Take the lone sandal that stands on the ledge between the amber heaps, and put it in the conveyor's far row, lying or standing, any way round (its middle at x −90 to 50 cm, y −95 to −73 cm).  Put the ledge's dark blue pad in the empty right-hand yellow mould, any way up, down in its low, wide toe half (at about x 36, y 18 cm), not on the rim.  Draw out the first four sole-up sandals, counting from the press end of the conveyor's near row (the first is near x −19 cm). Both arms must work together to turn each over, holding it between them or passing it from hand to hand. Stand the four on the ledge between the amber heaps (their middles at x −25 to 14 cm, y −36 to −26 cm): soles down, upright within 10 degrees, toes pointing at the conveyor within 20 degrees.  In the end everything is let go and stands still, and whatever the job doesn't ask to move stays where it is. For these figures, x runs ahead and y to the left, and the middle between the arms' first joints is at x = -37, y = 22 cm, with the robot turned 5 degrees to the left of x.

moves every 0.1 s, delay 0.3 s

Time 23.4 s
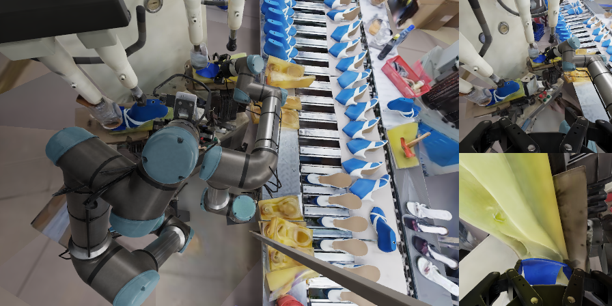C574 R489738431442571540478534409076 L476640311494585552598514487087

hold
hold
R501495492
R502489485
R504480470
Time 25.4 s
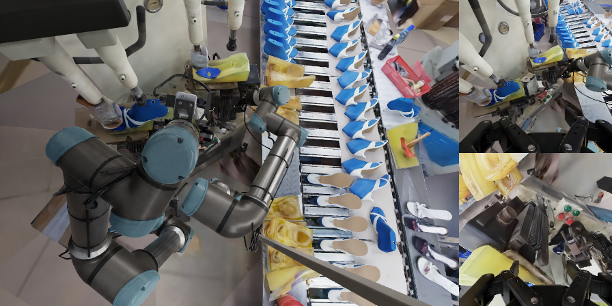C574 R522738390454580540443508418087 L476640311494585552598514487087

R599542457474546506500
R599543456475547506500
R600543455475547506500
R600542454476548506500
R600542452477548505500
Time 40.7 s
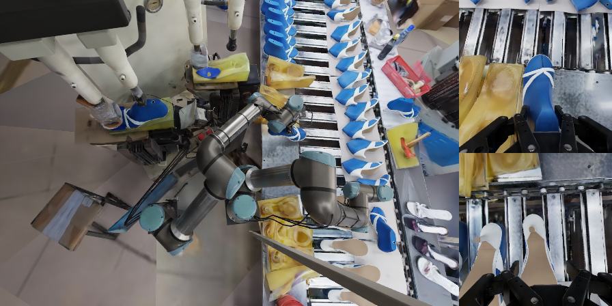C574 R680813275494600501509500600087 L600795376518598500503500400055

hold
hold
hold
hold
R497520494502497500500 L500505501
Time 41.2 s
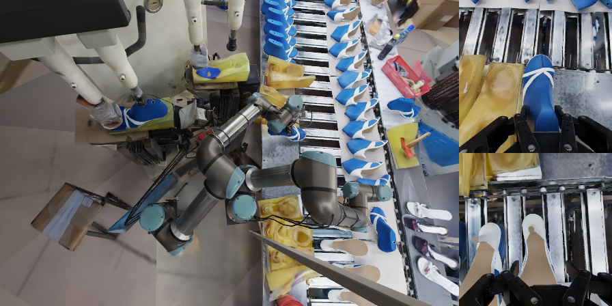C574 R680814275494600501509500600087 L600796376518598500503499400055

R493541489504493500500 L500510501
R493553489504493500500 L500521501
R493558492503495500500 L500531501
R495551495502497500500 L500533500
R496542498 L500533500
R498530499 L500527500
R499520500 L500522500
R499511500501500500460 L500514500501500500532
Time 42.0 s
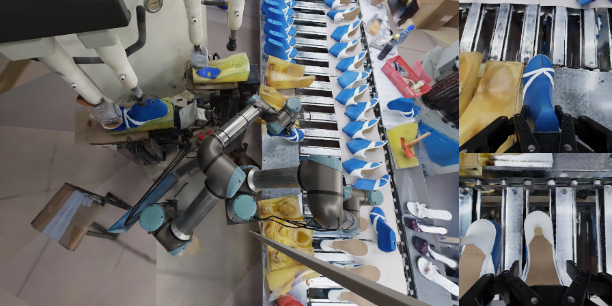C574 R679828273494600503504497600087 L600802376518598500503499400055

R500506500501500500460 L500508500501500500532
R500502500501500500460 L500504500501500501532
L500501500500500501532
R500492500500500500460 L499493499500500501530
R500485500500500500460 L498486499500500500516
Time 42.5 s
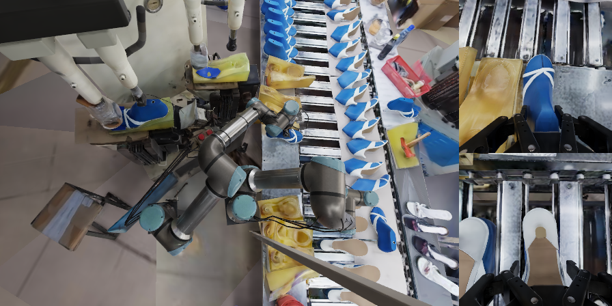C574 R678834273494600504503496600080 L600808377518598500503500400055

R500470500500500500460 L495472499
R500456500 L493458499
R502441499 L490443499
R502430499 L488433499
R502422499 L487430498498499499500
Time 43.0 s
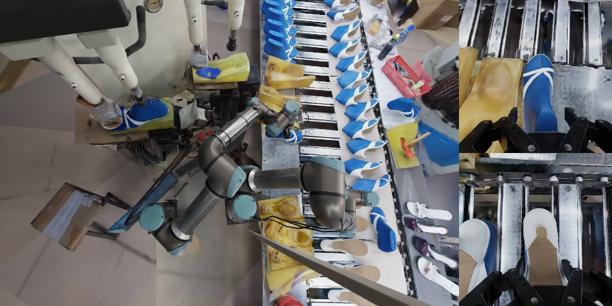C574 R678832273493600504503496600073 L600805376517599501503500400087

R502417500 L487430496496498498500
R494422506505498502490 L487435494492496497500
R486427512509495505490 L487441491489494496500
R475436521517492510490 L488446489487493494500
R466443528523489513490 L489450487485492494500
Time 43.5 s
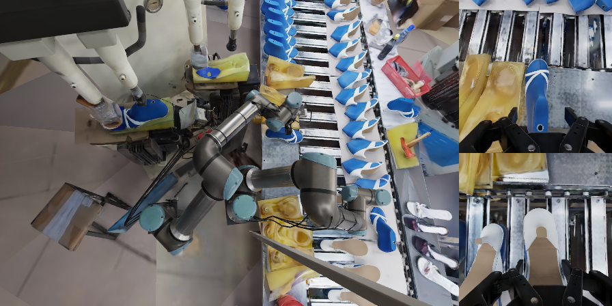C574 R678812273493600504503496600072 L596788376518598499503499400087

R457449534530487516490 L489454486483491493500
R451453539535486518490 L489457485482490493500
R446456543539485519490 L490459484480490493500
R443458546542485520490 L490461484479489493500
R441459548544486519490 L491462483478489493500
